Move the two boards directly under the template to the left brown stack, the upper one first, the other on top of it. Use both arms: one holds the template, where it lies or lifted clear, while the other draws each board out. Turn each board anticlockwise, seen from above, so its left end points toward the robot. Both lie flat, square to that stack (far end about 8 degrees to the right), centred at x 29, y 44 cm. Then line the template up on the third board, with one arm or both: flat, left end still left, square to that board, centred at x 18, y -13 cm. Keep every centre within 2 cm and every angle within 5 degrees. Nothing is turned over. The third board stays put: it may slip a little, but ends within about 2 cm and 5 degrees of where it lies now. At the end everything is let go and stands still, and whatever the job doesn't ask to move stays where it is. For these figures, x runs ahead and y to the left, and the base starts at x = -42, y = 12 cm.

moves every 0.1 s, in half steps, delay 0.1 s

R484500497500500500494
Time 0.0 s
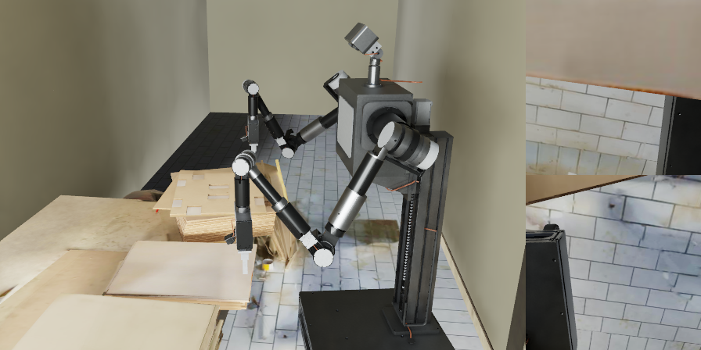C520 R488687812501600500495500600082e526685837 L486699596502600497491503600082e543690598 E500548

R466496494500502502494
R435498487500504502481
R407498481500504502482
R397498481500504502477e454460495
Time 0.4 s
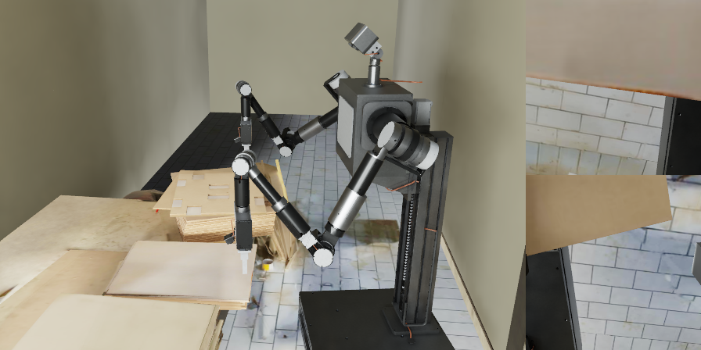C520 R475688810501600501499499600058e522682835 L486699596502600497491503600082e543690598 E500548

R393500480500504502480e452458493
R393502482500504502473
R393504480500506502477
R399508479500508502481
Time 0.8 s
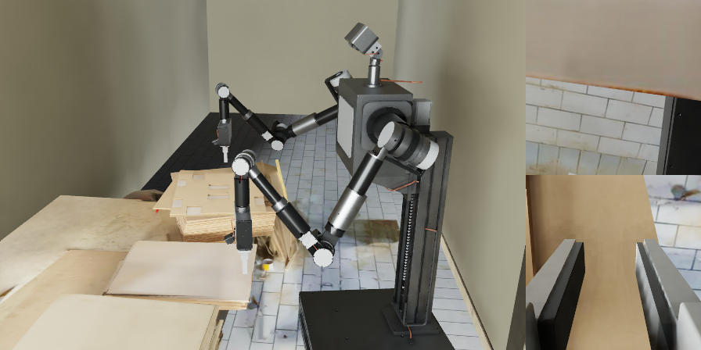C520 R452690807501600501503499600015e513674832 L486699596502600497491503600082e543690598 E500548

R403510479500508502485
R433510485500506502500
R461508489500506502500
R478502492e493496479
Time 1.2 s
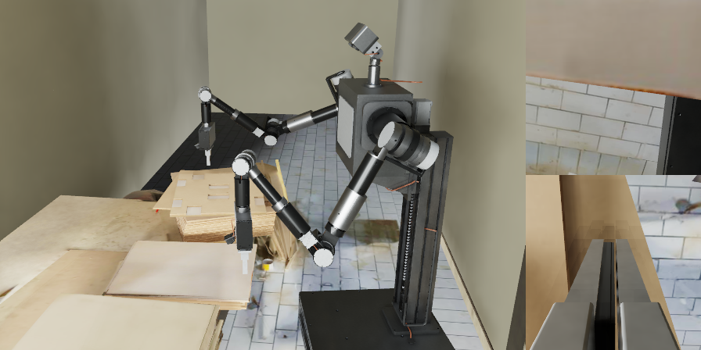C520 R438694804502600501509499600000e507668827 L486699596502600497491503600082e543690597 E500548

R492496495e497500486
R496494494
R496494498
R494494498
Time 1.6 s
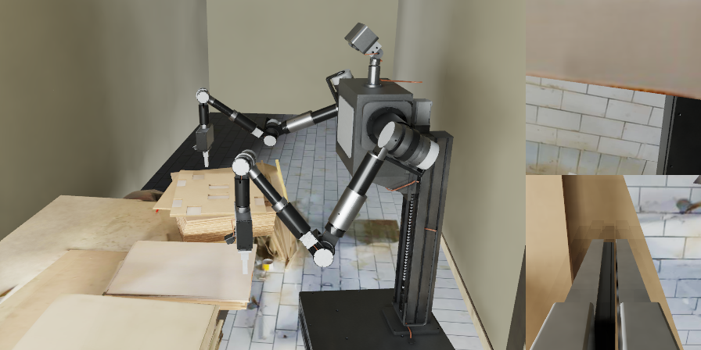C520 R437694804502600501510499600000e506668825 L486699596502600497491503600082e543690597 E500548

R494494498
R496494498
R496494496
R494494498
R494494498
R496494496
R496494496
R494494498
R494494498
R494492498
R496494498
R496494498
R494494496
R494494496
R494494498
R496494498
R496494498
R494494498
R494492496
R494494496
R496508498
R496522500
R496520500
R496514498
R496508496
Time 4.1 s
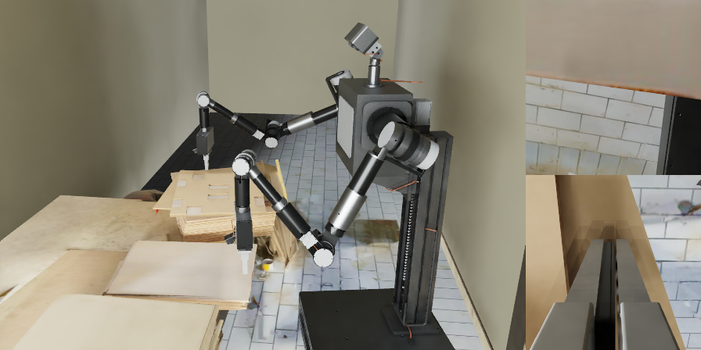C520 R437699803501600501510499600000e508670825 L486699596502600497491503600082e543690597 E500548

R496504496
R494502498
R494504498e501506484
R496500498e501506484
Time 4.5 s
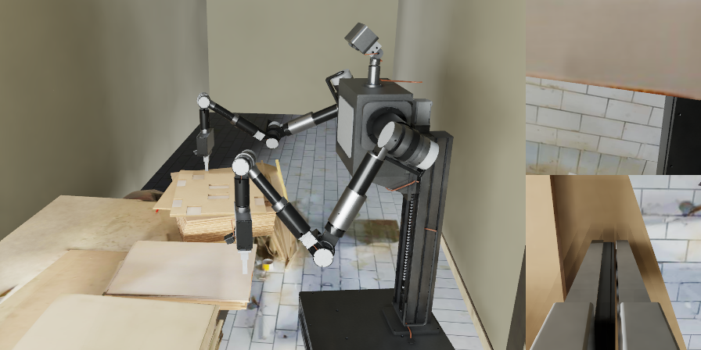C520 R437699803501600500509500600000e508671825 L486699596502600497491503600082e543690598 E500548

R496498496
R494498498
R496498498
R496498498
R494498498
R496498498
R496498498
R496492498
R498484496
R495488488
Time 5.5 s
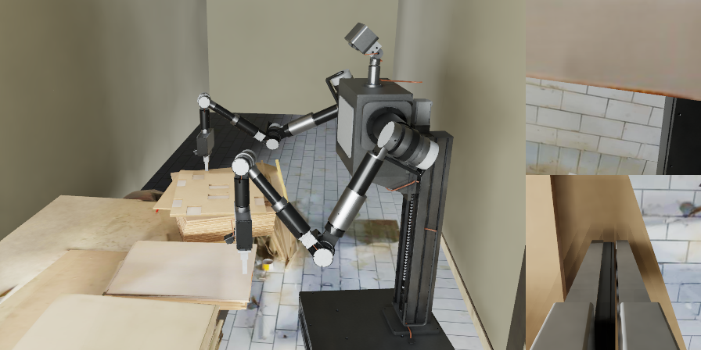C520 R437699803501600500509499600000e509671823 L486699596502600497491503600082e543690598 E500548

R491492479
R491492479
R491492481498496502500
R488494469498494502500
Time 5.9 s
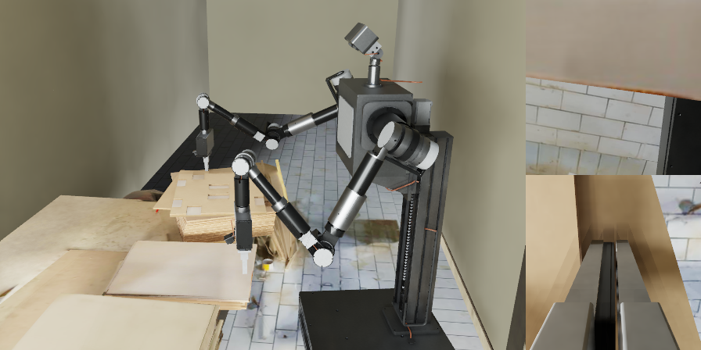C520 R437699801502600501509499600000e508671820 L486699596502600497491503600082e543690598 E500548

R483494457500494502500e491492459
R482492445500490502500e487490451
R480492436498490502500
R480492438500490502500
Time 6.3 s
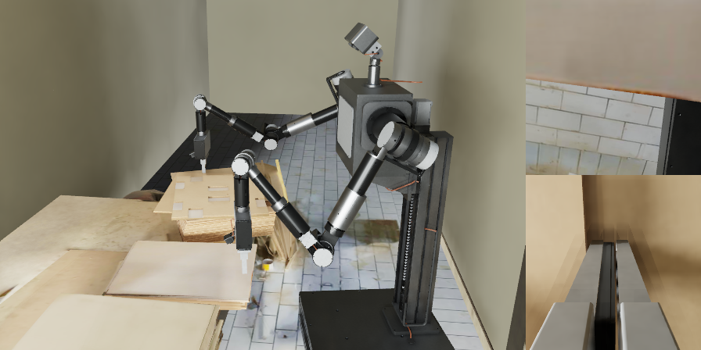C520 R434699792502600501504499600000e506669813 L486699597502600497491503600082e543690598 E500548

R482492441500490504500
R485492457500494504500
R490492471500496502500
R495488490
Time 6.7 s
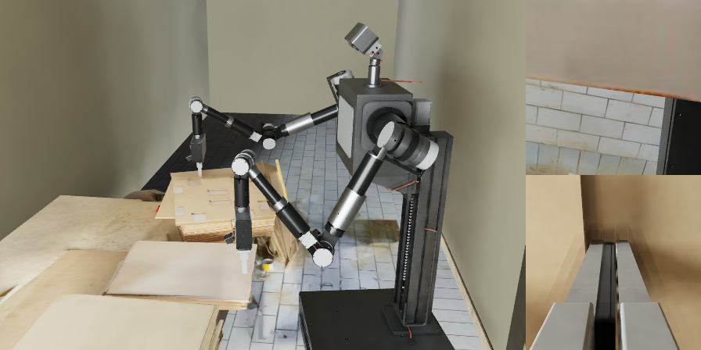C520 R432699783501600502499499600000e504667808 L486699597502600497491503600082e543690598 E500548

R498482502e499498488
R496468502e495490486
R494458496
R493456461498500502540
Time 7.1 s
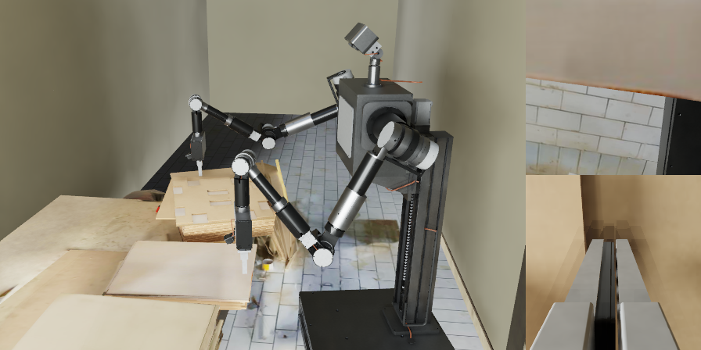C520 R432695783502600501498499600000e503664804 L486699597502600497491503600082e543690598 E500548

R491458429500500502540
R491472401500500504540
R492482385500500504540
R494490385500498502522
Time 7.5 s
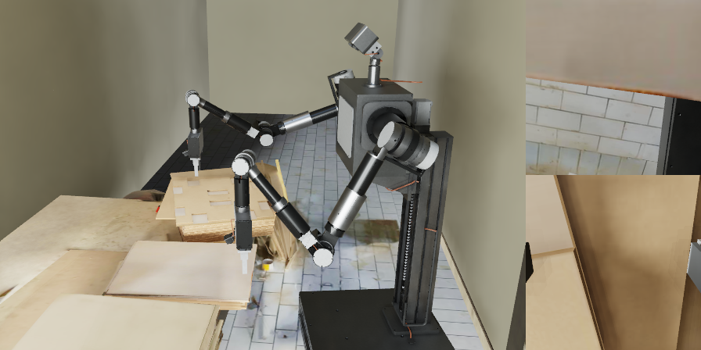C520 R431690764502600501499499600076e501658794 L486699597502600497491503600082e543690598 E500548

R492496389e504466420
R494496421e506476438
R498494446
R496494474
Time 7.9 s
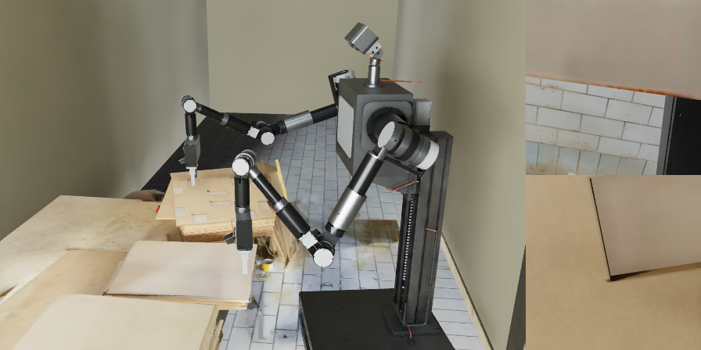C520 R430691747502600501498499600080e501654782 L486699596502600497491503600082e543690597 E500548

R497494492
R494492498
R494492498
R496494496
R496494496
R494492498
R494492498
R496492496
R496492496
R494494498
R494494498
R496492498
R496492498
R494492496
R494494496
R496494496
R496492498
R494492498
R494492498
R496494498
R496494498
R494492496
R494492496
R496492498
R496492498 B495500504
R494494498 B490500508
R494494496 B485501512
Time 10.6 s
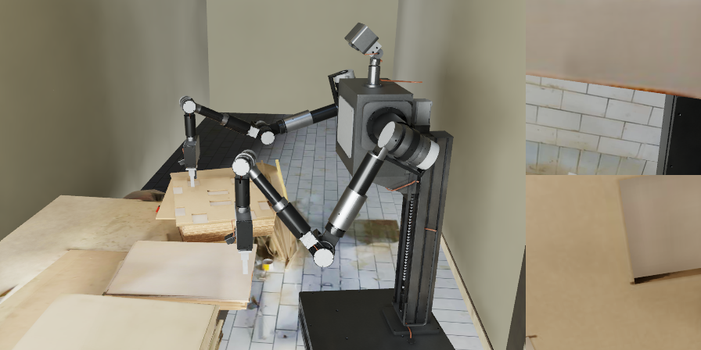C520 R431691745502600501498499600080e502653780 L487699596502600497490503599082e545690597 E500548

R496492496 B482501514
R496492498 B481501515
R496494498 B481501515
R494494495 B481501515
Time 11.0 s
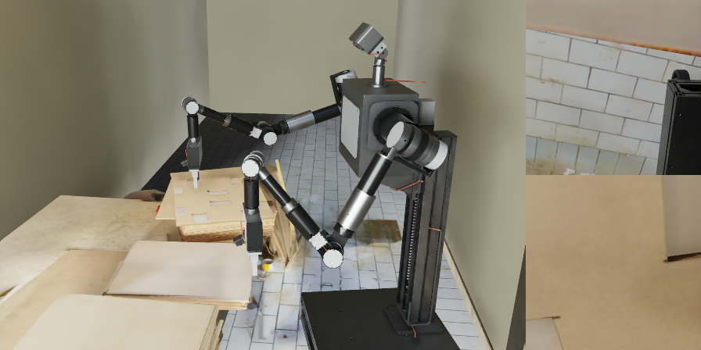C520 R435691741502600501495499600080e505653777 L495699593502600497488503599082e552690596 E500548

R494492495 B481501515
R496492498 B481501515
R496492498 B481501515
R495492495 B481501515
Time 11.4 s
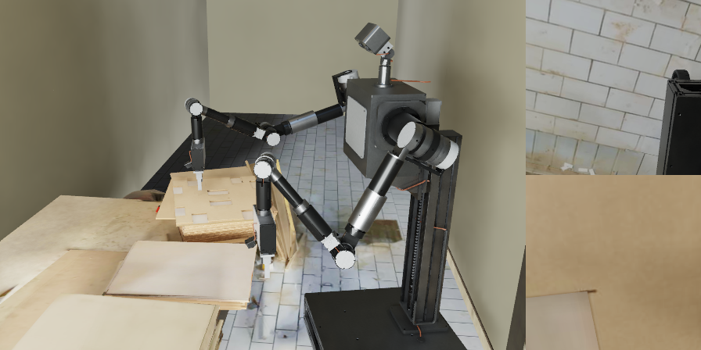C520 R439691736502600501492499600080e508653775 L503699590502600498485503599082e560690595 E500548

R495494495 B481501515
R496494497 B481501516
R496492497 B481501516
R494492497 B480501516
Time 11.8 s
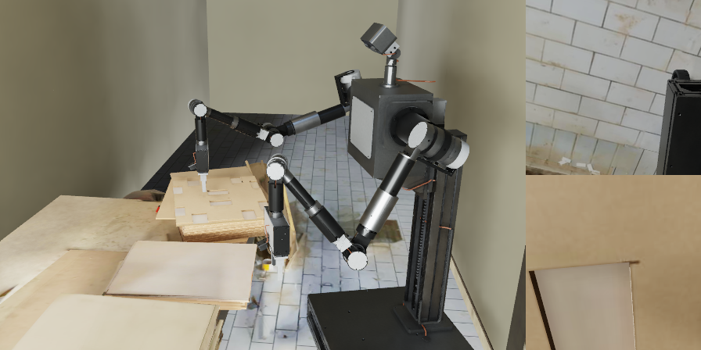C520 R443691731502600501489499599080e511653772 L512699587502600498482503598082e568690593 E500548

R494494497 B480501515
R497492495 B480500515
R497492495 B481500515
R494494497 B481500515
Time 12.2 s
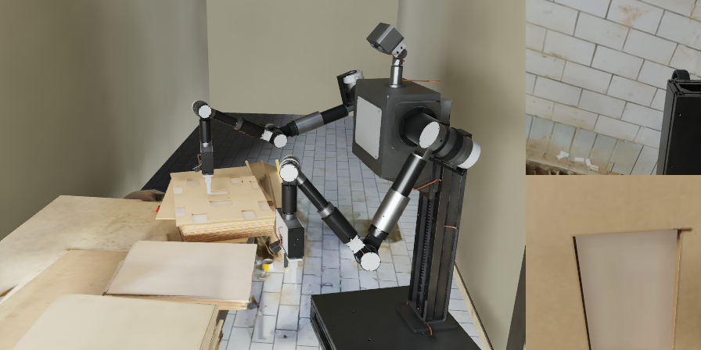C520 R448691726502600501486499599080e514653769 L520699584502600498479503598082e577690592 E500548

R494494497 B481500516
R497492495 B481499516
R497492495 B481499516
R495492497 B480499515
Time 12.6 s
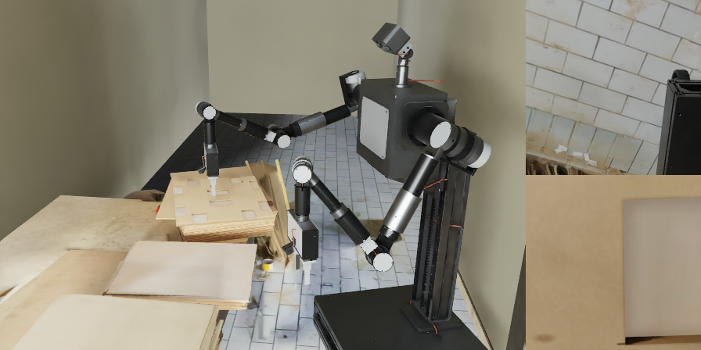C520 R452691721502600501483499599080e518653766 L529699582502600498476503597082e586690591 E500548

R495492497 B480499515
R497492495 B480500515
R497494497 B485499511
R495494497 B491499507
